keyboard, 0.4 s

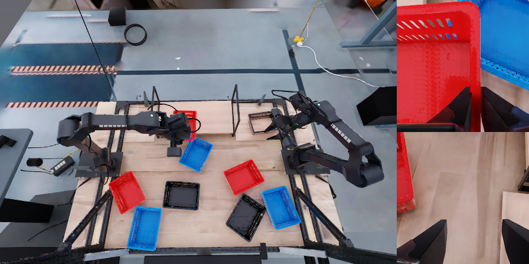R 309 760 356, -71 70 -13, -16 2 99, 35. L -81 777 346, 37 91 17, -3 20 -98, 5. Camera 916, -1 90 44, 100 1 0

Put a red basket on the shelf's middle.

R> d25 f22 w33 i7 l13 x1 L> d26 w36 x5
